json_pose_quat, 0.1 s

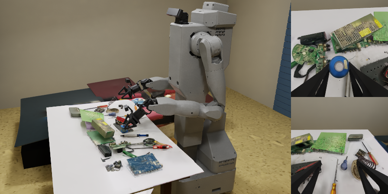R 451 -248 169, 94 -1 -34, -2 -100 -1, 89. L 535 127 100, 75 -14 -65, -16 -99 3, 46. Camera 991 1686 888, -33 -88 -34, -93 36 0
{"right": {"position": [0.451, -0.248, 0.169], "rotation": [0.003, 0.820, -0.009, 0.573], "gripper": 0.089}, "left": {"position": [0.535, 0.127, 0.100], "rotation": [0.045, 0.906, -0.066, 0.417], "gripper": 0.046}}

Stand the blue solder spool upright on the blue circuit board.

{"right": {"position": [0.454, -0.250, 0.160], "rotation": [0.015, 0.829, -0.026, 0.559]}, "left": {"position": [0.537, 0.183, 0.119], "rotation": [0.053, 0.897, -0.077, 0.433], "gripper": 0.034}}
